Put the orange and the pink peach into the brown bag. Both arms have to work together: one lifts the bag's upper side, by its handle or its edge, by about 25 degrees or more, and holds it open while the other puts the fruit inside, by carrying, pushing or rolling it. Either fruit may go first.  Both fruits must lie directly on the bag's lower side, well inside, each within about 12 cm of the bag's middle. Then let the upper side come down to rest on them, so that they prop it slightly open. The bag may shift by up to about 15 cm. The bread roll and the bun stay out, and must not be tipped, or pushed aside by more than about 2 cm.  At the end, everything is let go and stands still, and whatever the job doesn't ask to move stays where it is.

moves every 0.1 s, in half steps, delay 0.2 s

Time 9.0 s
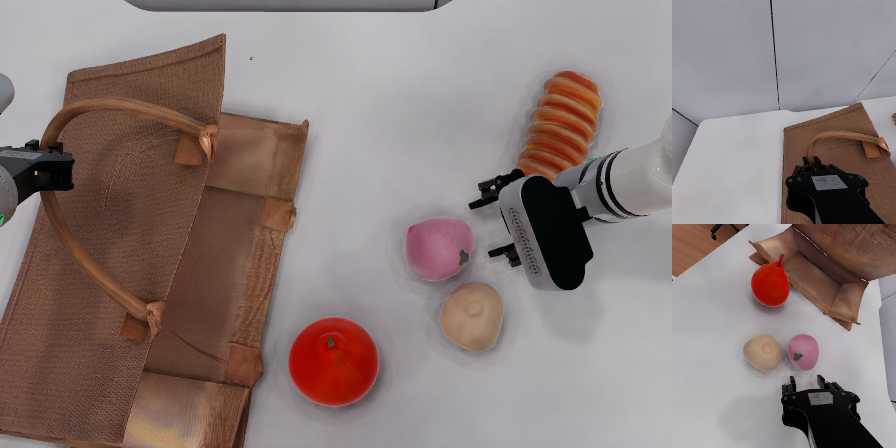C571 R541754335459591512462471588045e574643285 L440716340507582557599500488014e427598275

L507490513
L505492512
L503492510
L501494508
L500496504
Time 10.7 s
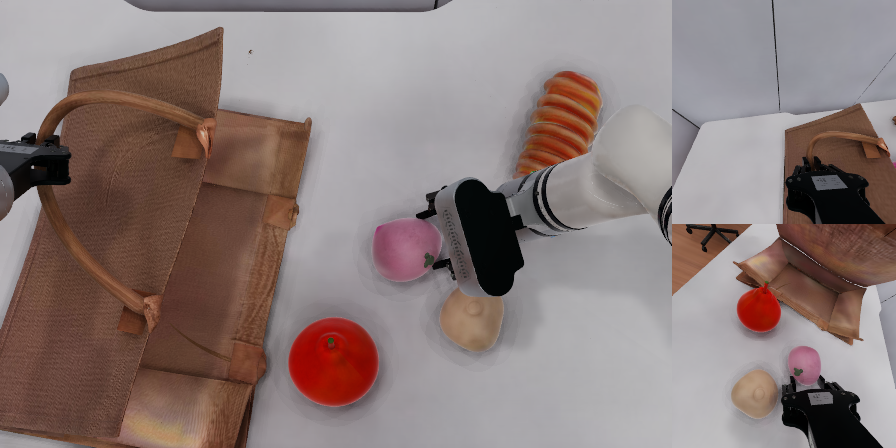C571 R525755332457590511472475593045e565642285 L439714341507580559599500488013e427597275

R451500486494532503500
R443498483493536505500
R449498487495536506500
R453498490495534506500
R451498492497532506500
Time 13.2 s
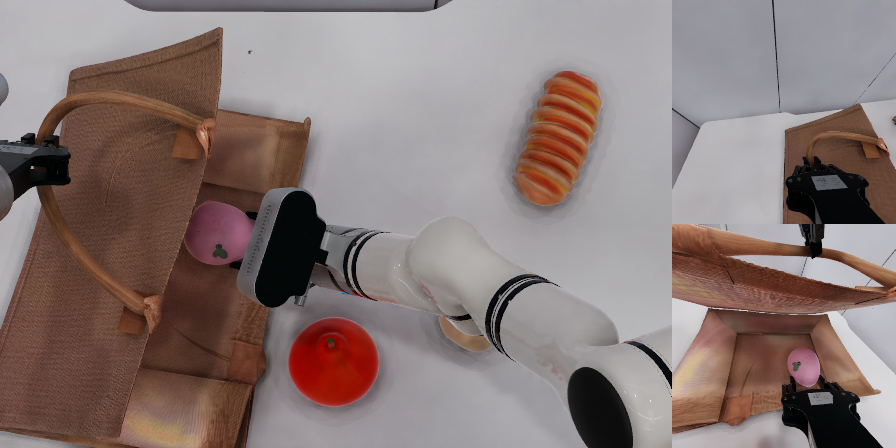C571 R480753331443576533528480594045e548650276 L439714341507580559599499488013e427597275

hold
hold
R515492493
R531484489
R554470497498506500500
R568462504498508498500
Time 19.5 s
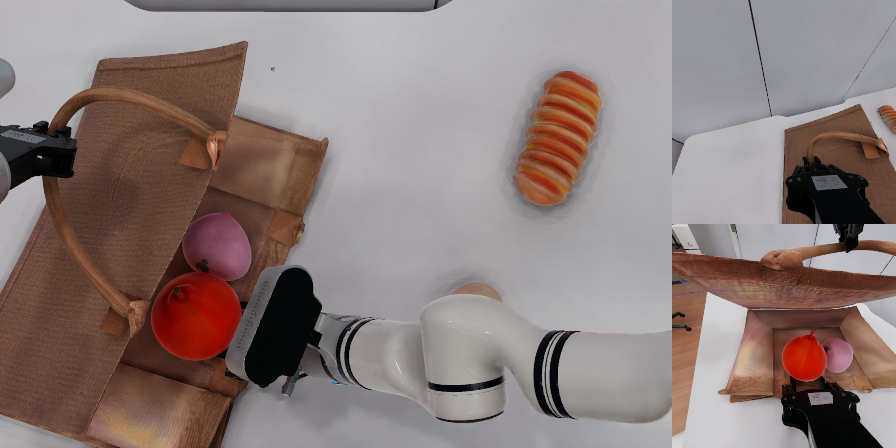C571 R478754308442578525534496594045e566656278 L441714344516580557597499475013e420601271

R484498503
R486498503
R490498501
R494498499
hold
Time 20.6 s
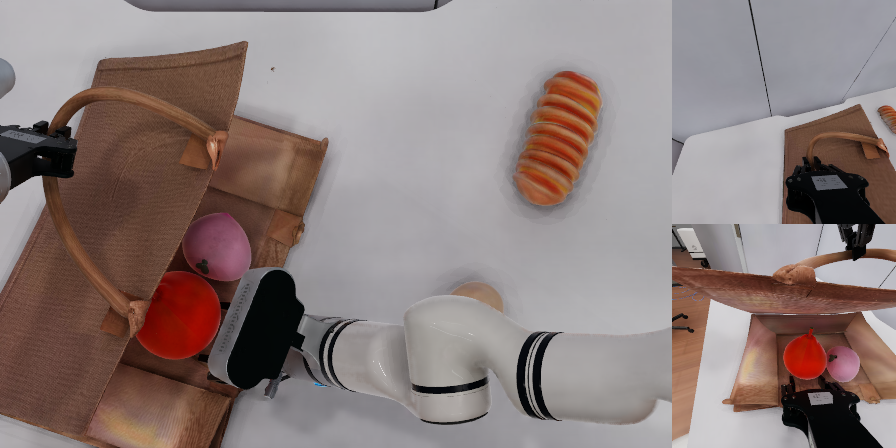C571 R475752306440577524533496594049e565656278 L441714344516580557597499475013e420601271

R563476494
R559470495 L506510499498500498490
R557460491 L512520497497500494490
R559458491 L512526495497500494490
R561458493 L509536489495500491490
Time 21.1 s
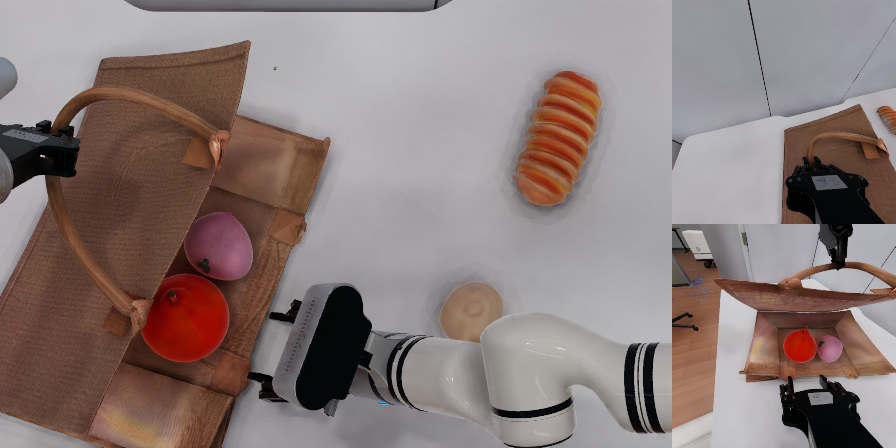C571 R487746302440576524532496595053e582656278 L442715344516580557597499474013e420602271

R561454491 L515544487493500489490
R557454493 L512548483493498489490
R559454493 L512552481493498489490
R559452491 L514552483493498487490
R559454491 L512552483491498489490
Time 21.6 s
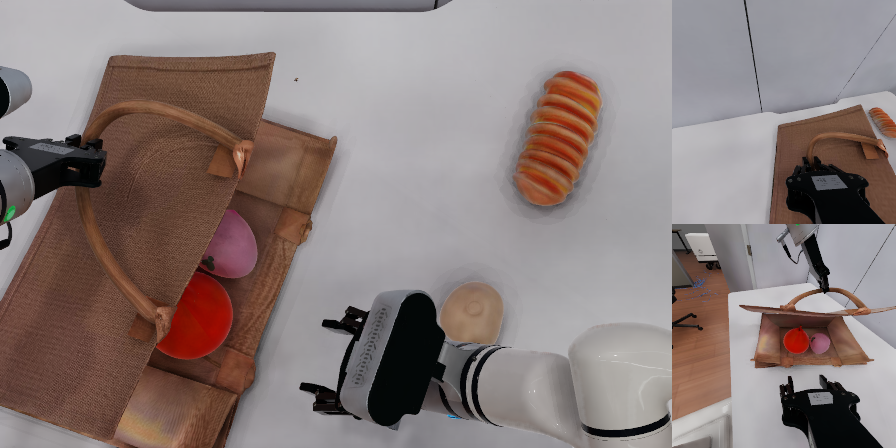C571 R501733297440576524532496595053e598649278 L448723344524580555596489474013e414614269

R538476499 L512556479491498489490
R518494506 L516554481491500487490
R504500502 L516550481491498487490
L506536482493496493490
L507528485495498493490
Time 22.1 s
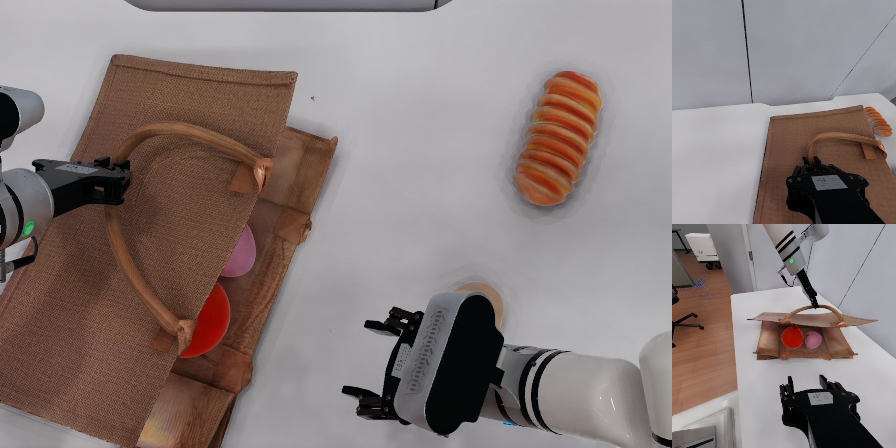C571 R509726296440576525533495594053e607643277 L452732342532579552594479474013e410629264

L509522493497500492490
L509526491495498490490
L505520488495498493490
L505516490494500495490
L507516495497500494490
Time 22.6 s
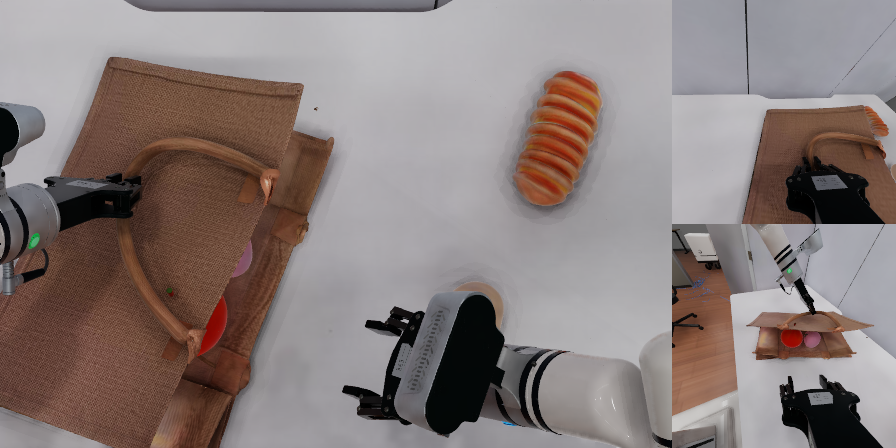C571 R509726296441576525533495594053e607643277 L454738341537579549593472476013e410639261

L509518495497498494490
L507520491497498494490
L507514495497500494490
L505510494
L503506494
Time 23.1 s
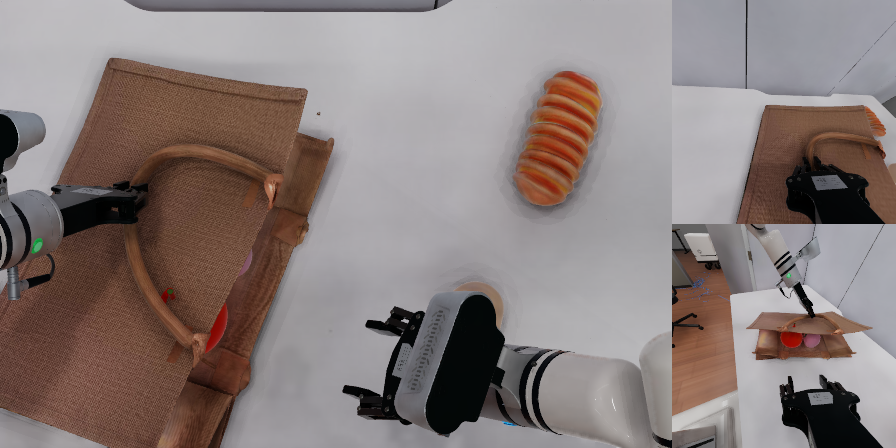C571 R509726296441576525533495594053e607643277 L455741340541578548591467476013e411643260

L500504496
L500504496
L500502496
L500502496
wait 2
L500502498500500500514
L500502498500500500513
L500500500500500500511
hold
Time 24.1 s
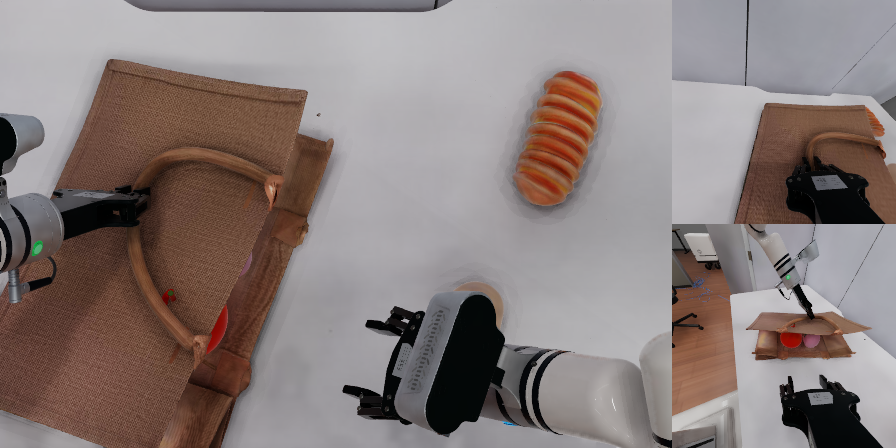C571 R509726296441576525533495594053e607643277 L455742339541578547591465477019e411645259

hold
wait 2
L493482491500500500507
L482466480500500500507
L468436479502500502509
L462418479502498502506
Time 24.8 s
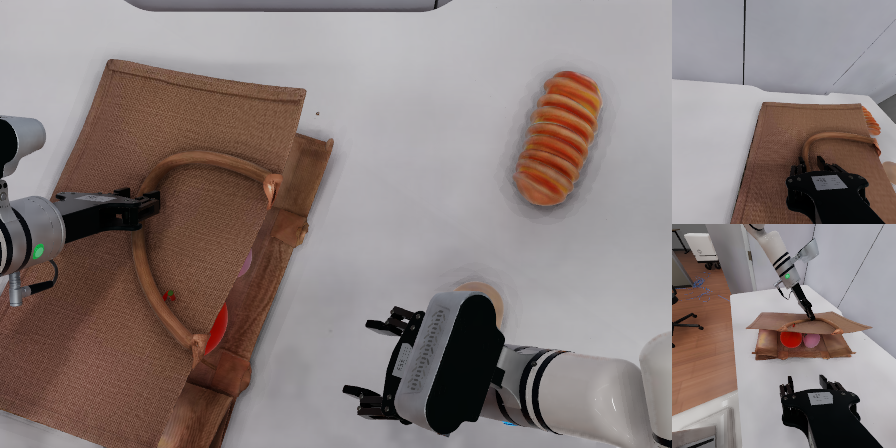C571 R509726296441576525533495594053e607643277 L456740338543578546590464476029e410642258

L465400483502498502507
L463396485
L474434494
L484474503
L496498500
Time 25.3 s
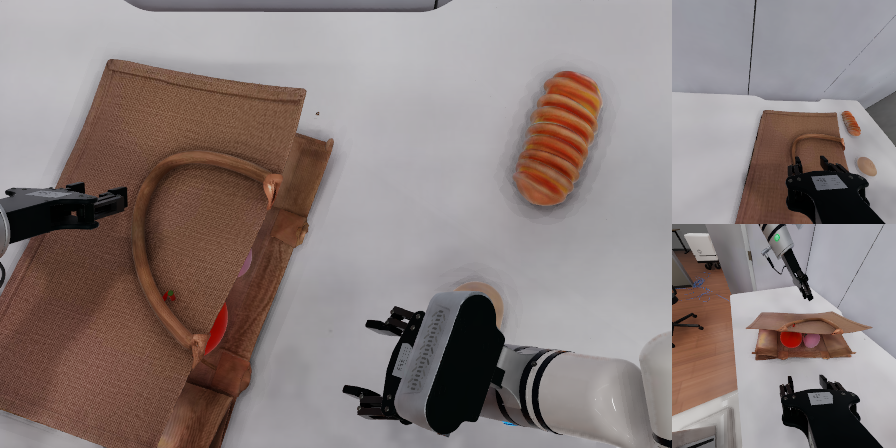C571 R509726296441576525533495594053e607643277 L450720332542578547591465477039e402625253

hold
hold
hold
hold
hold
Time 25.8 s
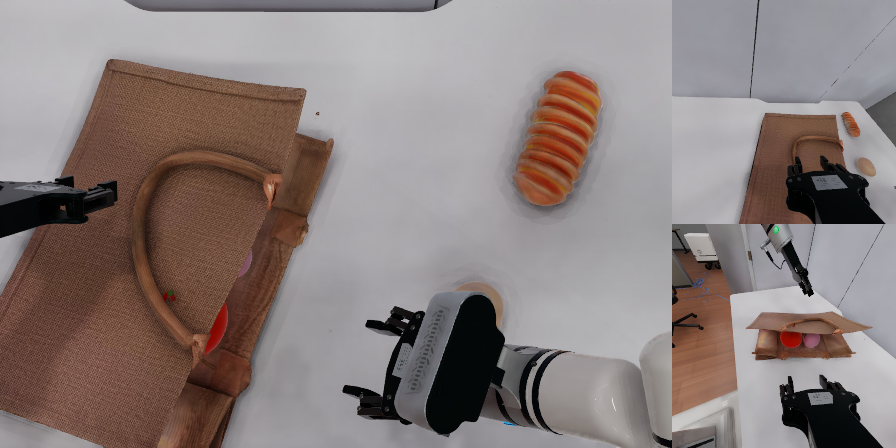C571 R509726296441576525533495594053e607643277 L449718332542578547591465477039e402622252

hold
hold
hold
hold
hold
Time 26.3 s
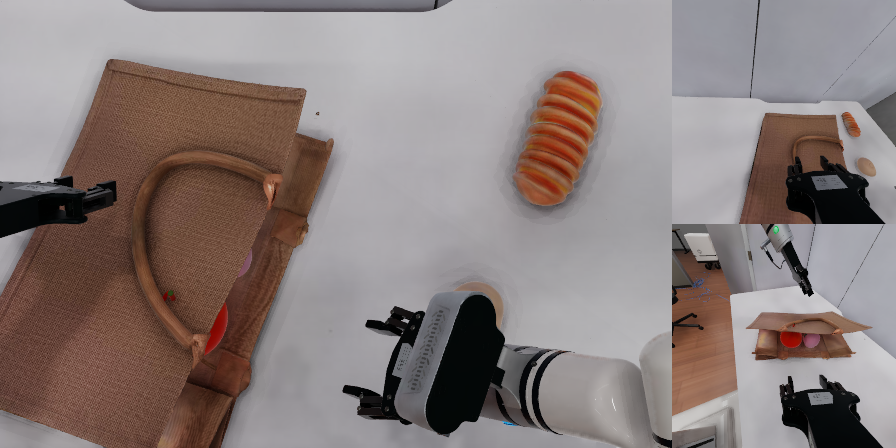C571 R509726296441576525533495594053e607643277 L449718332542578547591465477039e402622252

hold
hold
hold
hold
hold
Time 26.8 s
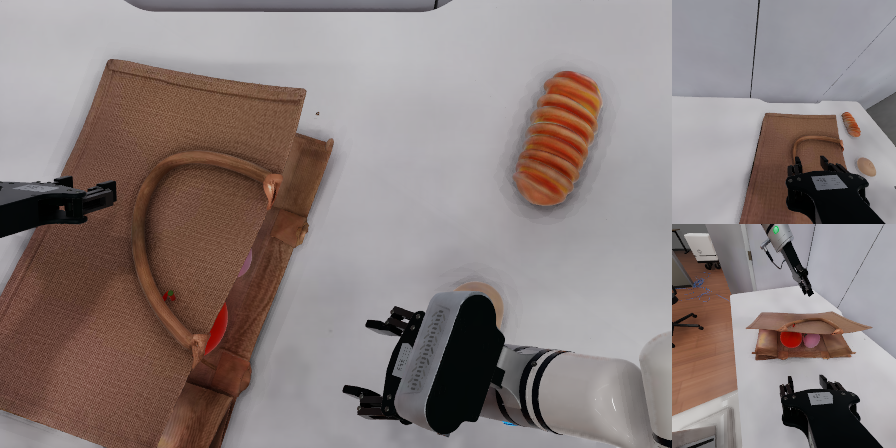C571 R509726296441576525533495594053e607643277 L449718332542578547591465477039e402622252

done
